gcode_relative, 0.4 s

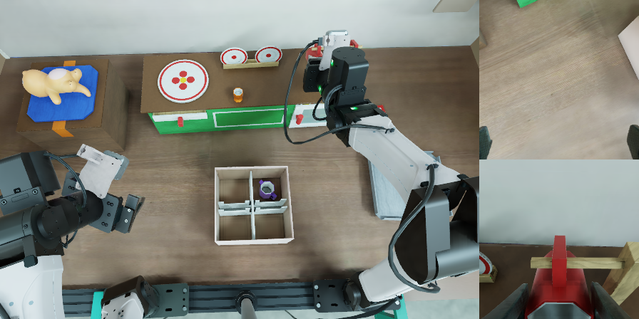R 535 -182 219, 91 2 -41, 2 -100 0, 38. L 213 263 229, 45 -19 -87, -39 -92 0, 92. Camera 68 28 791, 35 -1 -94, -3 -100 0

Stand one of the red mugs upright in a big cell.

T1 G91 G1 X-29.5 Y14.9 Z8.5 A0.0 B1.1 C-0.6 S32.2
T2 G91 G1 X0.0 Y0.0 Z0.0 A0.0 B0.0 C0.0 S92.4
